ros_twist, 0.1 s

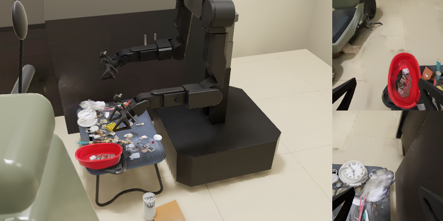R 597 -269 226, 81 -8 -58, 0 -99 14, 99. L 615 270 255, 86 9 -51, 2 -99 -14, 99. Base. Camera 761 1597 1227, -23 -79 -56, -96 28 0

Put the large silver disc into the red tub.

right_twist: {linear: {x: -0.012, y: -0.001, z: -0.018}, angular: {x: 0.00, y: 0.12, z: -0.01}}
right_gripper: {position: 0.099}
left_twist: {linear: {x: -0.011, y: 0.002, z: -0.019}, angular: {x: 0.00, y: 0.13, z: 0.02}}
left_gripper: {position: 0.099}
cmd_vel: {linear: {x: 0.000, y: 0.000}, angular: {z: 0.00}}
